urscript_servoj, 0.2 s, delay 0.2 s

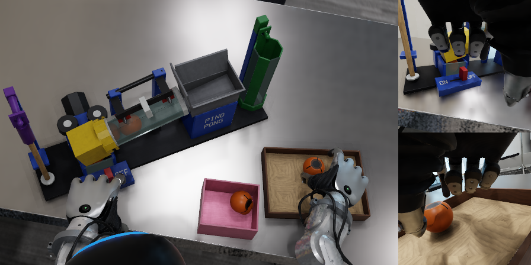R joints 4 -31 -15 -13 -26 43 -2, 240 -394 37, 69 16 -71, -35 93 -13, 54, tips 5 -68 140, 6 -142 137, 15 -88 86, 26 -93 78, 38 -100 70. L joints -42 31 -52 -34 67 52 -46, 269 -23 79, -4 -42 -91, 96 -25 7, 64, tips -3 65 132, -2 152 131, 11 95 81, 26 99 78, 41 103 69. Camera 2 12 865, 40 -24 -89, -34 -94 9
servoj([0.0639, -0.5472, -0.2598, -0.2240, -0.4486, 0.7516, -0.0360]) # right
rq_move(99) # right
set_thumb([0.005, -0.068, 0.140]) # right
set_index([0.006, -0.142, 0.137]) # right
set_middle([0.015, -0.088, 0.086]) # right
set_ring([0.026, -0.093, 0.078]) # right
set_little([0.038, -0.100, 0.070]) # right
servoj([-0.7384, 0.5458, -0.9099, -0.5993, 1.1653, 0.8992, -0.8035]) # left
rq_move(75) # left
set_thumb([-0.003, 0.065, 0.132]) # left
set_index([-0.002, 0.152, 0.131]) # left
set_middle([0.011, 0.095, 0.081]) # left
set_ring([0.026, 0.099, 0.078]) # left
set_little([0.041, 0.103, 0.069]) # left

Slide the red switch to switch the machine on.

servoj([0.0523, -0.5204, -0.2421, -0.1618, -0.4462, 0.6995, -0.0764]) # right
rq_move(101) # right
set_thumb([0.005, -0.069, 0.140]) # right
set_index([0.006, -0.143, 0.137]) # right
rq_move(70) # left
set_thumb([-0.002, 0.065, 0.132]) # left
set_index([-0.002, 0.151, 0.131]) # left
